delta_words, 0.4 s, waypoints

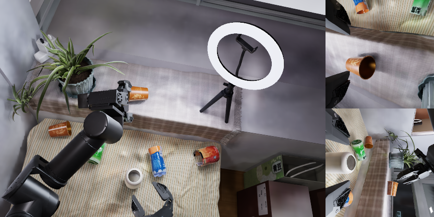R 68 1007 170, -56 9 82, 83 0 56, 82. L 6 877 473, 34 84 42, -11 -41 90, 82. Camera 1144, 13 88 46, 99 -15 0

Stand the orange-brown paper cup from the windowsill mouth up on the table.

R right 0 open 1 L right 12 down 31 away 62 cw 1
